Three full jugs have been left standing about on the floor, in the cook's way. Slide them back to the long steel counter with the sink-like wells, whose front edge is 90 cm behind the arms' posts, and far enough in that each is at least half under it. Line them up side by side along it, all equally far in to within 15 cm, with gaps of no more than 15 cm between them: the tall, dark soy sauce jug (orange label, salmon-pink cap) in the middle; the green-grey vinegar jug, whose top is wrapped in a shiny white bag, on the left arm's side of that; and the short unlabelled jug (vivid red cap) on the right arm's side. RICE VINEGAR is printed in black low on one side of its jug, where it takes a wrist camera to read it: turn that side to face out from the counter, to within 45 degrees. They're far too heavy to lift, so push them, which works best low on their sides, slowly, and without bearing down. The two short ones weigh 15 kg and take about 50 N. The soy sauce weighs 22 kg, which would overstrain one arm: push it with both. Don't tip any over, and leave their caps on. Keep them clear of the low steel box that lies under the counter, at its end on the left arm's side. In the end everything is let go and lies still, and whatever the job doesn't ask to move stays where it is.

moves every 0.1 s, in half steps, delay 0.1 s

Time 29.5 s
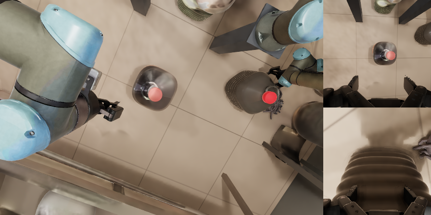C604 R702846212452581466558500418087 L465639222511599495590488457087

R496498491
R493496490
R491494491
R491494489
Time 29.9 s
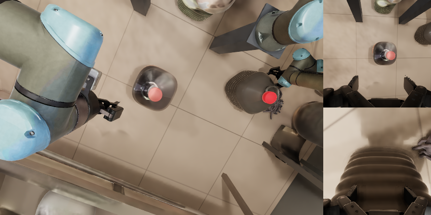C604 R702846212453581466558500419088 L465639222511599495590488457087

R491492489
R489492490
R488492488
R486492484
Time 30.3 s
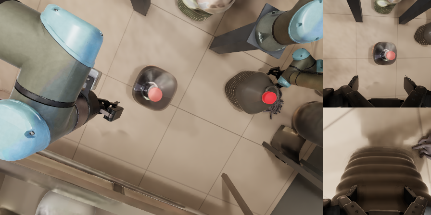C604 R701846212453581466558500419088 L465639222511599495590488457087

R487492486
R481490482
R487492486
R481490482
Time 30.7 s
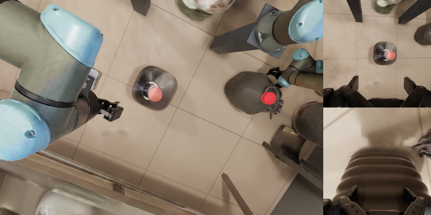C604 R700845211453581466558500419088 L465639222511599495590488457087

R484492485
R481490482
R484492485
R482490484498500501500
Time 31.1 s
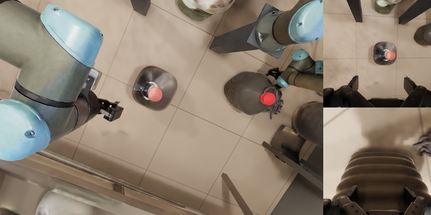C604 R700845210453581466558500419088 L465639222511599495590488457087

R484492483
R478490479
R486492484
R480490480
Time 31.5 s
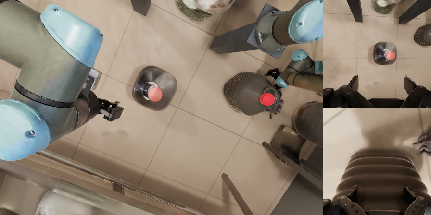C604 R698845209453582466558500419088 L465639222511599495590488457087

R500500500500500500500
R500500500
R513502509
R508500507
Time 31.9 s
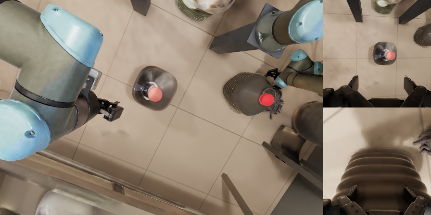C604 R699845209453582466558500419087 L465639222511599495590488457087

R506500504
R500496496
R498494490
R497492488
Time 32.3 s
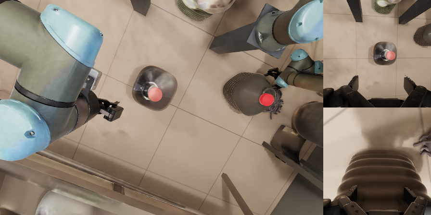C604 R699845210453582466558500419087 L465639222511599495590488457087

R499492487
R500494489
R498496490
R498496490
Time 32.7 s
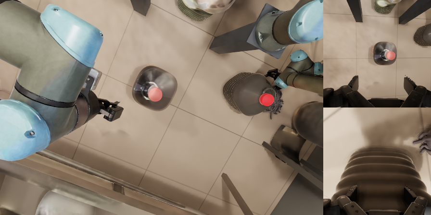C604 R698845209453582466558500419088 L465639222511599495590488457087

R496496491
R493494490
R492492488
R491492489
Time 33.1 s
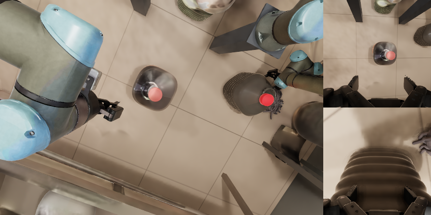C604 R698845208454582467558500419088 L465639222511599495590488457087

R492492488
R490492487
R488492483
R488492483
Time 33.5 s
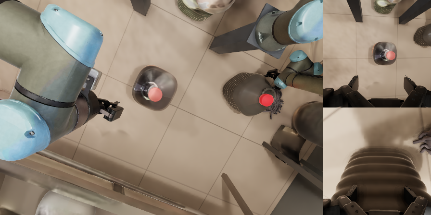C604 R698845208454582467558500419087 L465639222511599495590488457087

R484490483
R500500500500500500500
hold
R506502504
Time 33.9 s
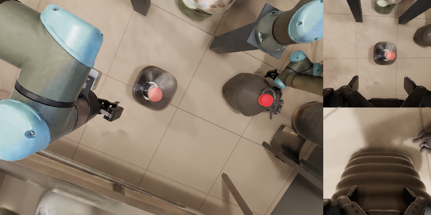C604 R697844208454583467559500419088 L465639222511599495590488457087

hold
hold
R496498495
R493496490497500503500
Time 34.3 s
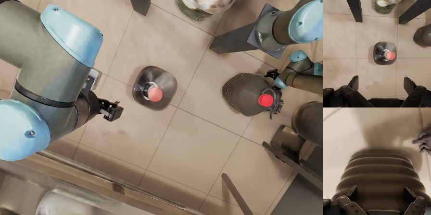C604 R698844208454582467559500419087 L465639222511599495590488457087

R492494488
R496496491
R496494491
R492494488
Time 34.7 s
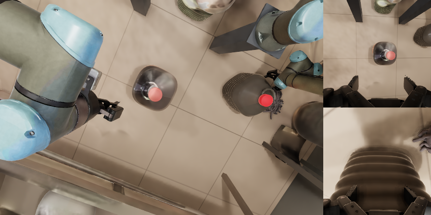C604 R697844207453582466559500419088 L465639222511599495590488457087

R492494488
R492492486
R492492488
R492490488
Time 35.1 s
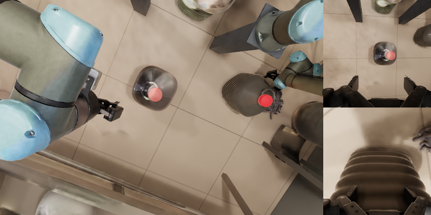C604 R697844207453582466559500419088 L465639222511599495590488457087

R492490488
R492492488
R490492487
R490492487
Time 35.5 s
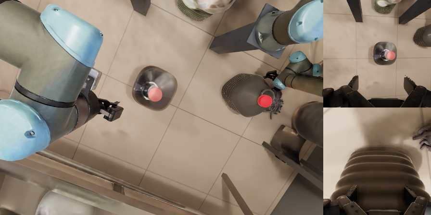C604 R696844206453582466559500419088 L465639222511599495590488457087

R490492487
R491492489
R491492489
R491492489500500500500
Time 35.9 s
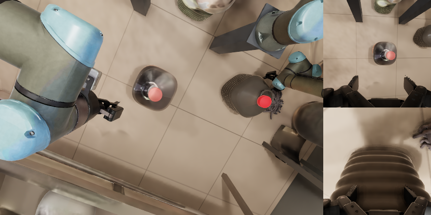C604 R695843205453582466559500419088 L465639222511599495590488457087

R491492489
R491492489
R491492489
R491492489
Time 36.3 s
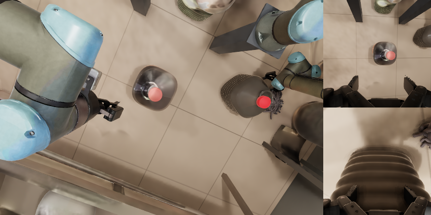C604 R694843205454582467559500419088 L465639222511599495590488457087

R491492489
R491492489
R490492487
R490492487
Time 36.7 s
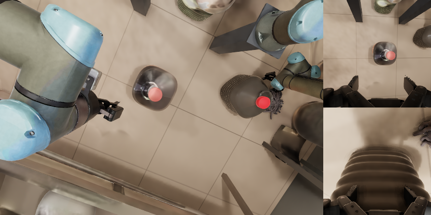C604 R694842204454582466559500419087 L465639222511599495590488457087

R487492486
R489492485
R483490481
R500500500500500500500
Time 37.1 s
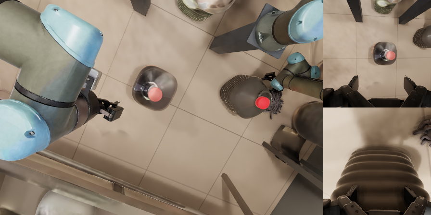C604 R693842204454582467559500419087 L465639222511599495590488457087

hold
R505502502
hold
hold
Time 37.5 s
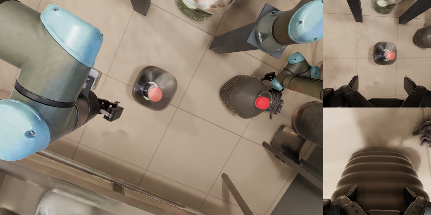C604 R693842204454582466559500419087 L465639222511599495590488457087

R504510505
R508522507
R510532508
R508534507498498501500
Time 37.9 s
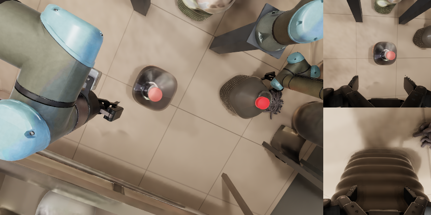C604 R694845204454582466559500419087 L465639222511599495590488457087

R504524505
R502524504
R501526502
R501536502
